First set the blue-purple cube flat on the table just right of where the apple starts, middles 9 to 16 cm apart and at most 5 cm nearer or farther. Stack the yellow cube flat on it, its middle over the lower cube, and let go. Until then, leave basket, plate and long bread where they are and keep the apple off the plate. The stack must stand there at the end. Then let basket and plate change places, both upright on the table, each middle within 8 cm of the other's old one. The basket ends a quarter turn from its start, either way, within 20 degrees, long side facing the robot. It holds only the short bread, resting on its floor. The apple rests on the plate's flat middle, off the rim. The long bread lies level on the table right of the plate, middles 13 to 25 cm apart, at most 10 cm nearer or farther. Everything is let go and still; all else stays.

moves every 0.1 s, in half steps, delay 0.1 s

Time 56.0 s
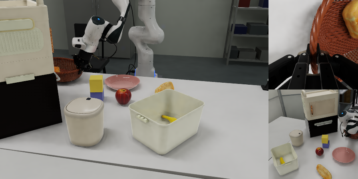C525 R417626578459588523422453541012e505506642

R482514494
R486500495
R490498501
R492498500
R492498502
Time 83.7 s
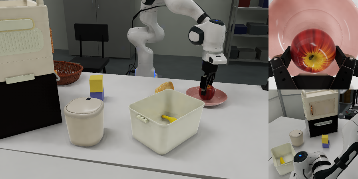C525 R588630519500600500442500418088e534518614

hold
R497500503
R497498503
R497496503
R497496503
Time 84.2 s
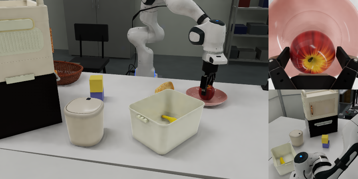C525 R588630519500600499442499418088e534518614

R499496502
R499496502
R499496502
R499496502
R499496502
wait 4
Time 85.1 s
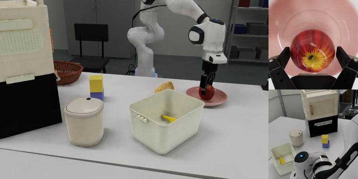C525 R588630519500600499443499418088e534517615

hold
R500480500
R500458500
R500418500
R501384502
R503360503
R506348507506500498500
R510370508507498496500
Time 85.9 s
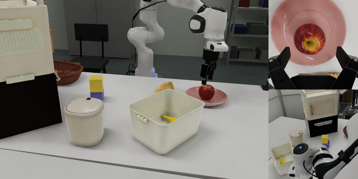C525 R586611518498600496442495419088e533514620

R512394507507498496500
R514438505509496494500
R514472505509496495500
R514494505509496495500
R513502503509496495500
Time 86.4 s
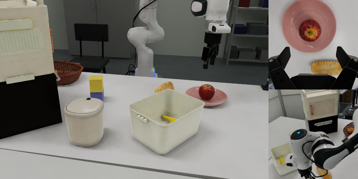C525 R586597519498600496441495420088e532511625

R515502502509496495500
R515502502509496495500
R514502498507496494500
R509502495503496497500
R505502495
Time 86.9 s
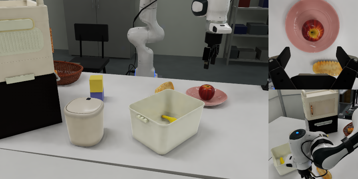C525 R588597520500600499442499418088e532512624

R501500496
hold
hold
hold
hold
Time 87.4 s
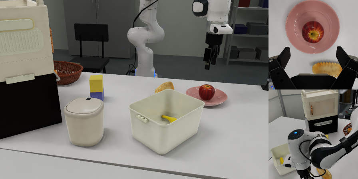C525 R588597519500600499443499418088e532512623

hold
hold
hold
hold
hold
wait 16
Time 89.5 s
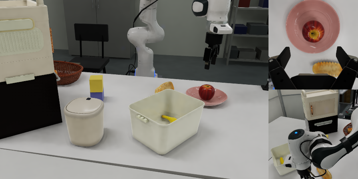C525 R588597520500600499443499418088e532512623

done
